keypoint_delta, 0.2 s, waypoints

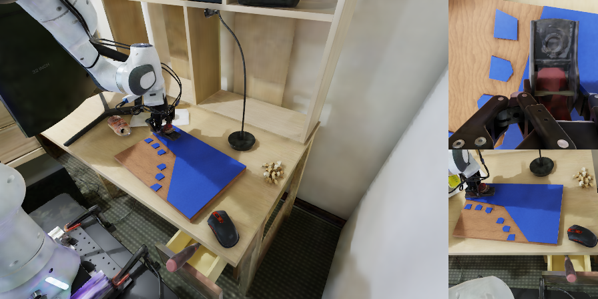R -256 548 757, 2 100 3, 56 -4 83, 47. Camera 616, -1 65 76, 100 1 0

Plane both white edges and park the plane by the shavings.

R531495465526498528473502467
